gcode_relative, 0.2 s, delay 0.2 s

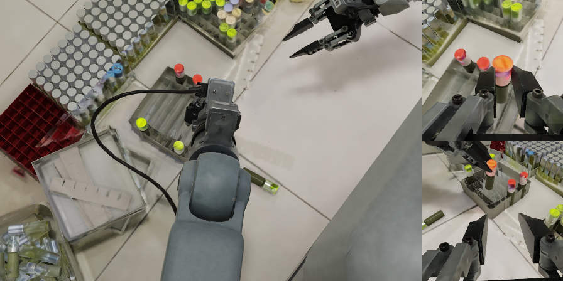R 283 -236 170, 46 72 -52, 85 -53 0, 34. L 352 -94 133, 46 -57 -68, -84 -53 -13, 16. Camera 131 192 1108, 16 -21 -96, -79 -62 0

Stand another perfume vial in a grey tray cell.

T1 G91 G1 X0.0 Y0.0 Z0.0 A0.0 B0.0 C0.0 S34.3
T2 G91 G1 X2.2 Y-3.9 Z-2.7 A-2.4 B2.7 C3.7 S0.0
